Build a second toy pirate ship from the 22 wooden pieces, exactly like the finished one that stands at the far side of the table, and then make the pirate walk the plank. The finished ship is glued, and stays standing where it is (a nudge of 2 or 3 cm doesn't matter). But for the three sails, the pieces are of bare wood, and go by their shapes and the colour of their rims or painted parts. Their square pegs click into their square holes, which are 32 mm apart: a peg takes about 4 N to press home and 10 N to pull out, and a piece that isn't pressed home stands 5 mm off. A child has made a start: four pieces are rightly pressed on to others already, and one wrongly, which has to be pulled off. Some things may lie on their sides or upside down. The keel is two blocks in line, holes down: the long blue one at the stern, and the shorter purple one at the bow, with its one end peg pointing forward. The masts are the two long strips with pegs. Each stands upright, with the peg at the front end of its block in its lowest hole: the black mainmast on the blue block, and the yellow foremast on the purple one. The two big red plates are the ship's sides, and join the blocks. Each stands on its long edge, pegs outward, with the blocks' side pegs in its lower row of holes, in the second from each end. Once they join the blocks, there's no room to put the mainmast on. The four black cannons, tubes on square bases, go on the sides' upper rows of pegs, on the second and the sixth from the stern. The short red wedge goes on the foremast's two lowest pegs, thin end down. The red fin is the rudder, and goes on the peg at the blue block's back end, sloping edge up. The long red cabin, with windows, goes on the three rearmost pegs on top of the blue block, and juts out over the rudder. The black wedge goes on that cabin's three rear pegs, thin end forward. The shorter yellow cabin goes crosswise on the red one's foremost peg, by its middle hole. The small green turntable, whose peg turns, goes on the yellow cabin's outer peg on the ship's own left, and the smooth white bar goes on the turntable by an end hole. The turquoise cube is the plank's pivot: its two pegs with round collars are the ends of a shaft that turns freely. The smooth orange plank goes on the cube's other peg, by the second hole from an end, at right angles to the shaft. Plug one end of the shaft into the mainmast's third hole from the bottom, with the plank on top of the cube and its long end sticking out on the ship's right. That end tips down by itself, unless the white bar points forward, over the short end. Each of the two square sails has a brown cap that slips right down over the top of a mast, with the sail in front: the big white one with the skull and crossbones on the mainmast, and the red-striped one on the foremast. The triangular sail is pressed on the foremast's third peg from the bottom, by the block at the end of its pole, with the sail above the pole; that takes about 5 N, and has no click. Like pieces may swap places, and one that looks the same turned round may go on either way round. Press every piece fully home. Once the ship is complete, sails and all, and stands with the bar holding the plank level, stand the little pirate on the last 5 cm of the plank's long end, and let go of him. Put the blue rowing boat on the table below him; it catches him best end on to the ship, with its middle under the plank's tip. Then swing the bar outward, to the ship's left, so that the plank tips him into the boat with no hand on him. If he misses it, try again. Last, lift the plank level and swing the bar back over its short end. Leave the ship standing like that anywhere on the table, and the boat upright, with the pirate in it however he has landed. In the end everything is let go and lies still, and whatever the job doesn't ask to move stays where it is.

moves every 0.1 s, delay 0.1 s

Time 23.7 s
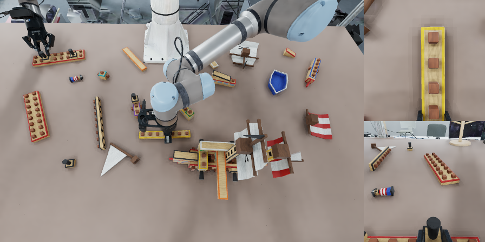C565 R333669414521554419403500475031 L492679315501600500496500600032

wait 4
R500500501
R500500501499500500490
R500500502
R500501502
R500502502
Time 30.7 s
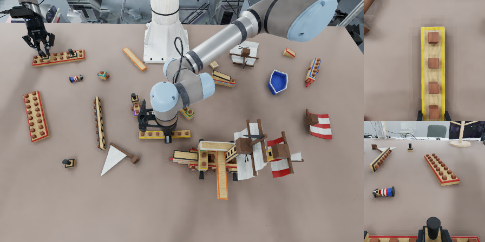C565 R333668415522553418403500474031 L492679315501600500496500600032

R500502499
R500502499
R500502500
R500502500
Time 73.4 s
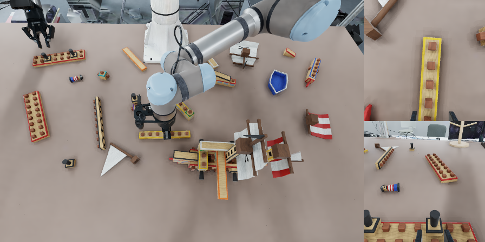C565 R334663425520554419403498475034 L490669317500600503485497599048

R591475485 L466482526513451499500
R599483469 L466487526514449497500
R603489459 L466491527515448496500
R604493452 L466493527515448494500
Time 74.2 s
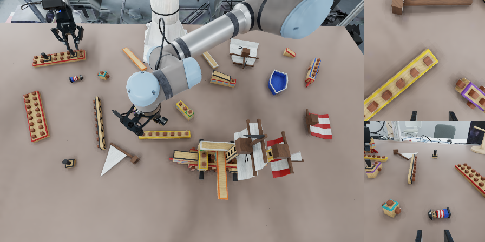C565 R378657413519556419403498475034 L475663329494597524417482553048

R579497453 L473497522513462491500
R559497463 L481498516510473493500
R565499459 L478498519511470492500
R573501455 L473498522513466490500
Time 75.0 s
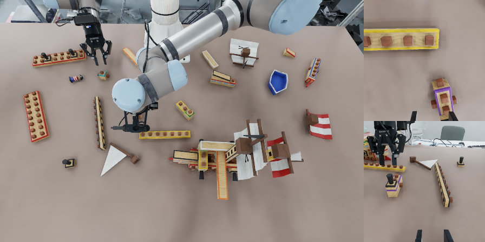C565 R418659390520555419403499475034 L461662340490591541401495487048

R600508440 L484498513506485494500
R589507446 L491499508504492497500
R578506452 L494499504502496499500
R555504466 L497499502
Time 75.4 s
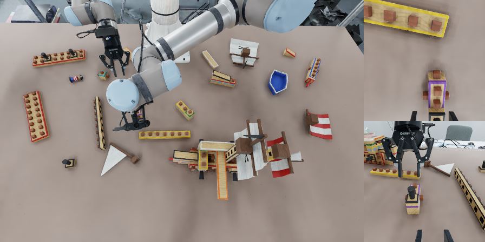C565 R440661376521555419403500475034 L458661343489589544403500475048

R535502478 L498499502
R519501488 L498500501
R509500494
R504500497
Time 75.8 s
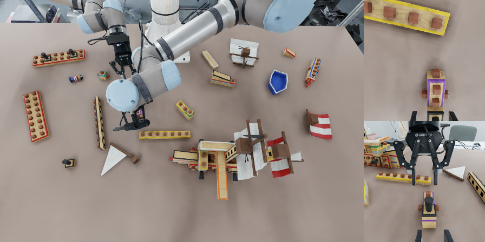C565 R448661371521555419403500475034 L458661343488589544404500474048

R502500498
hold
hold
hold
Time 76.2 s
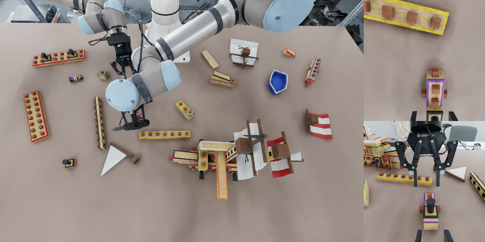C565 R449661371521555419403500475034 L457661343488589544403500474048

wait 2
R503504487500500500513 L498513501500500500521
R507507473499500500513 L494527503500500500521
R509511464499500500513 L492536506500500500521
R511513460499500500513 L491540508500500500521
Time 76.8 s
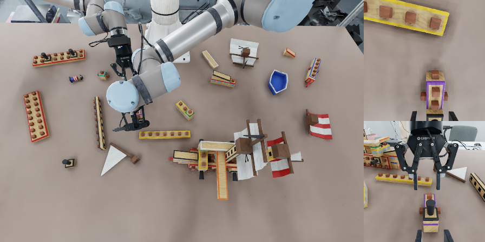C565 R450662367521554419403500475045 L457665344488589544403500474056

R510515463 L493538510500500500512
R509516466 L494535512
R507514473 L496528511
R506512479 L497522510
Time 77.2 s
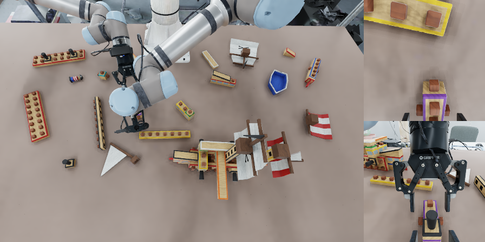C565 R452665359521554419403500475047 L455673346488589544403500474069

R504508486 L498514507
R503505491 L498509504
R501503495 L499504502
R501501498 L499502501
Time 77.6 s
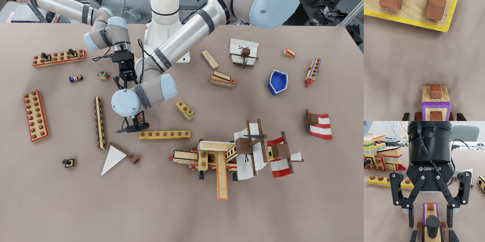C565 R453668355521554418403500475047 L455678347488589544403500474069

hold
hold
hold
L500500500500500500460
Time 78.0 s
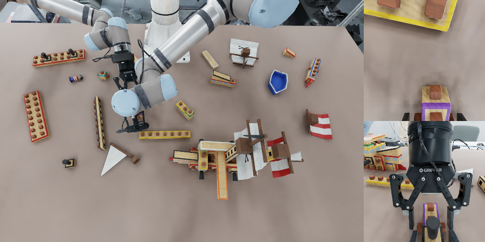C565 R453668355521554418403500475047 L454678348488589544403500474069

L500500500500500500460
L500500500500500500460
hold
L500500500500500500460
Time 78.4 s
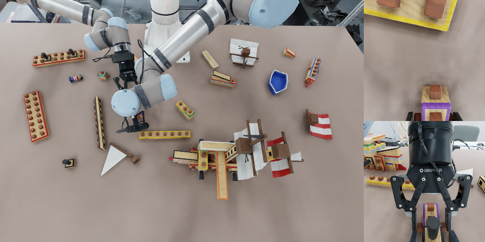C565 R453668355521554419403500475047 L454678348488589544403500474054

L500500500500500500460
L500500500500500500460
L500500500500500500460
hold
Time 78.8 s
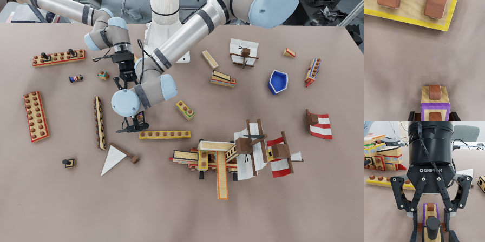C565 R453668355521554419403500475047 L454678348488589544403500474054

hold
hold
hold
hold
L500501500
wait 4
R500500500500500500460
R500500500500500500460
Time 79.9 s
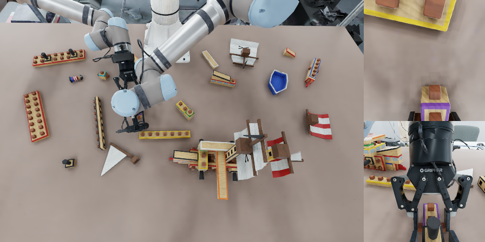C565 R453668355521554419403500475047 L454678348488589544403500474054

R500500500500500500460
hold
R500500500500500500466
R500500500500500500469
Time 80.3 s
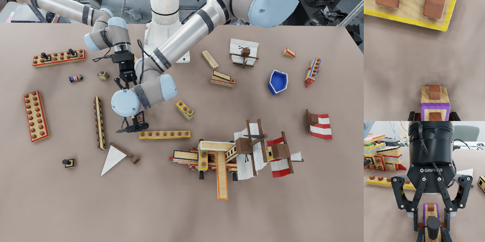C565 R453668355521554419403500475031 L454678347488589544403500474054

R500500500500500500469
R500500500500500500469
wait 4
R499498500
R499496500
R499494500
R499492500
R500491499 L502501500
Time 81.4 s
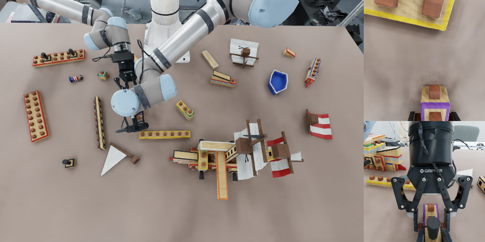C565 R453667355521554419403500475031 L454678348488589544403500474054

R500490499 L502502500
R500491499 L502501500
R499491499500501501490 L502501500
R499491499 L502501500
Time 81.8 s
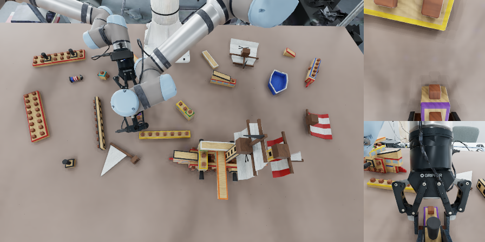C565 R453665355521554418403500475031 L454678348488589544403500474054

R498491499 L502501500
R498493499 L502502500
R499495499 L502501500
R499498499
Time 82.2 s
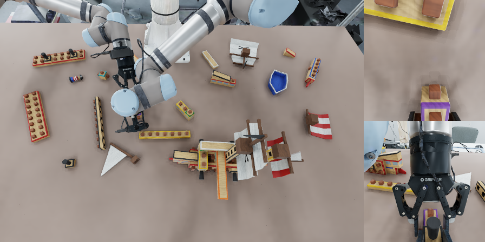C565 R453663355520554418403499475031 L454678348488589544403500474054

hold
hold
hold
hold
L500501500500500500514
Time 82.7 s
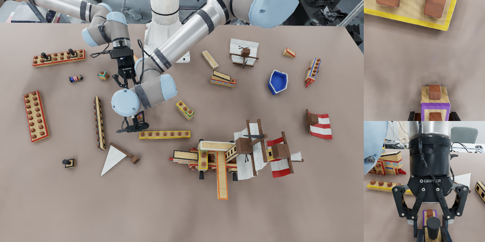C565 R453663355520554418403499475031 L454678348488589544403500474054

L500501500500500500514
L500501500500500500514
L500501500500500500514
L500501500499500500514
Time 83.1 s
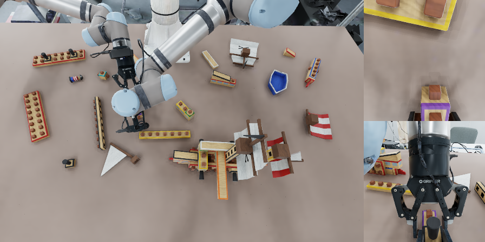C565 R453663354520554418403499475031 L455678348488589544403500474068

hold
hold
hold
hold
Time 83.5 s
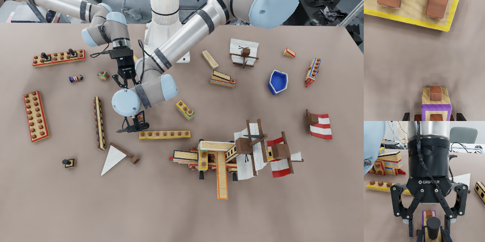C565 R453663354520554418403499475031 L455678348488589544403500474068

hold
hold
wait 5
R484497494503505500490
R469495488507509500490
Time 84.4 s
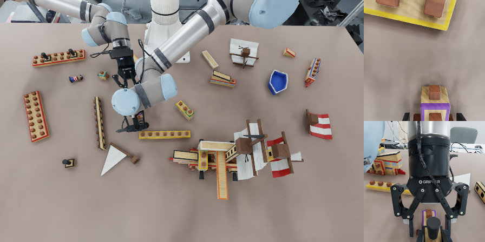C565 R452663354520554418403499476031 L454678348488589543403500474068

R446491479511518499490
R429489472514526498490
R415487468515534498490 L502486493
R407486466515540499490 L503473487
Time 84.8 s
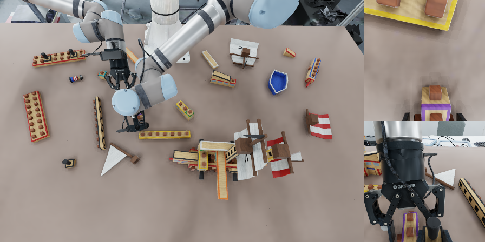C565 R439661349508562422400501491031 L454678348488589544403500474068

R403486466512544500490 L513458481497498497500
R400485466510548501490 L524449477493495494500
R399486467506550502490 L549452485484489489500
R399486467503551504490 L571457493477484484500
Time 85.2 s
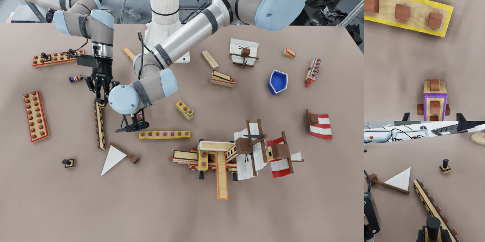C565 R416659340480569431404500528031 L458669344490591540404502472068

R400487468498550505490 L589467504470479481500
R400489468495549507490 L601474511465475480500
R400493468491546509490 L606481519463474481500
R400496469489544510490 L608484521461474483500
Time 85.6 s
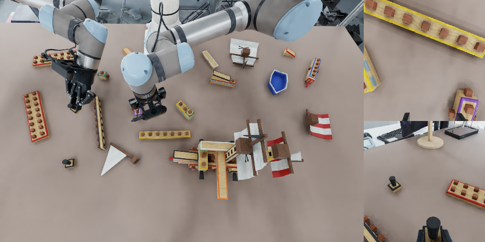C565 R392656332450567445424496564031 L479662344501599515411508454068

R410507472488538510490 L596487520466478487500
R421517476488532510490 L583490518472481490500
R444526483491523508490 L558492513481487494500
R465532490494514505490 L537494508488492496500
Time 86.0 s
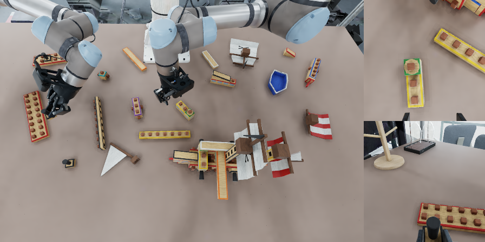C565 R370659326430557457447498585031 L501659349512599489422502438068

R481526494496508503490 L520496505493496498500
R491518497498504501490 L510498503497498499500
R496510498 L504499501
R499505499 L502499501
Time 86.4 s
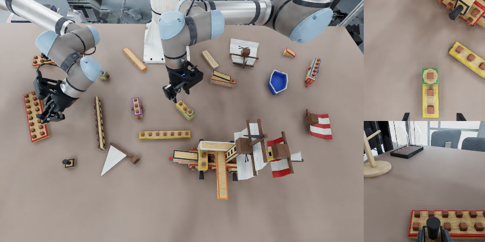C565 R366664324426554460452499588031 L506659350514598485424500435068

R500503500
hold
hold
hold
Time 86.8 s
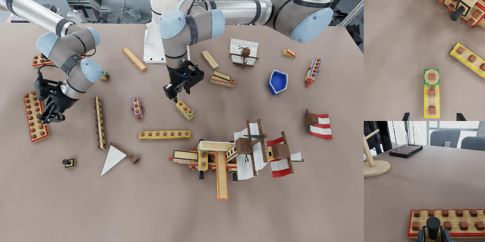C565 R365665324426554461453500588031 L506659350514598485424500435068

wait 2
R499499500
R498499499
R497499499
R497500498
R496499498
R496499498
R495500498
R495500498
R495500498
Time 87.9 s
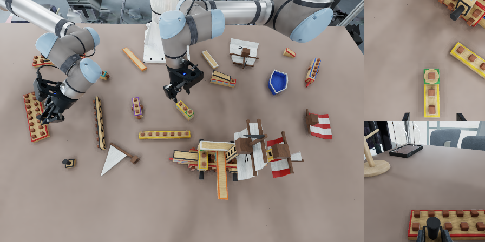C565 R365665324426554460453500588031 L506659350514598484424500435068

R495500498
R494500498
R494500497
R494500497
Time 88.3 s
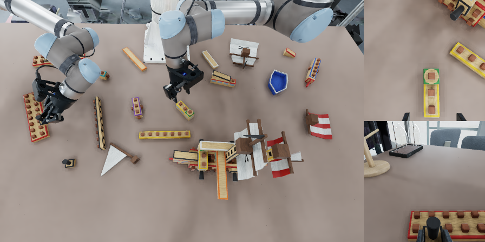C565 R364665323426554460453500588031 L506658350514598484424500435068

R495500498
R495500498
R495500498
R494500498
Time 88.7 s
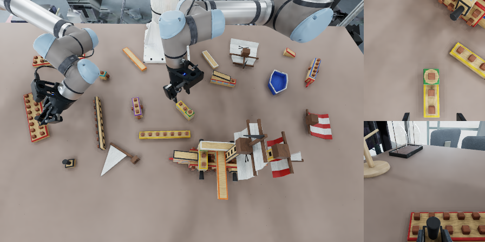C565 R363665323426554460453500588031 L506658350514598484424500435068

R494500498
R494500498
R494500498
R495500498
